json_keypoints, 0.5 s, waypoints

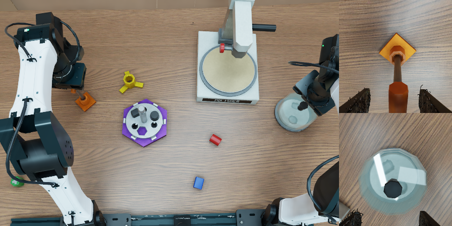R 323 -364 145, 14 -21 -97, -83 -56 0, 49. L 390 311 125, 0 0 -100, -11 -99 0, 43. Camera 26 45 903, 33 -1 -94, -3 -100 1
{"right": {"points": [306.1, -338.9, 261.4, 351.5, -344.6, 145.2, 294.7, -383.4, 145.3]}, "left": {"points": [389.9, 310.9, 244.7, 386.7, 279.6, 124.7, 393.5, 342.2, 124.7]}}

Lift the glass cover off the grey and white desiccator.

{"right": {"points": [311.5, -345.6, 238.2, 353.7, -345.8, 120.6, 297.3, -386.7, 121.1]}, "left": {"points": [389.2, 311.1, 245.3, 387.1, 279.4, 125.2, 393.8, 343.1, 125.4]}}
